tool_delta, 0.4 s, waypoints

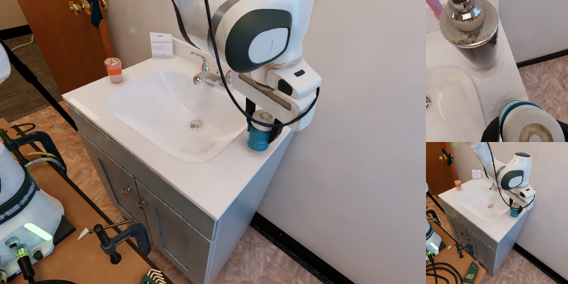R 145 371 414, 11 99 8, 61 -1 -79, 63. Camera 432, 5 71 70, 100 -7 0

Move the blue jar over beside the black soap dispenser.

R504498514501500500458
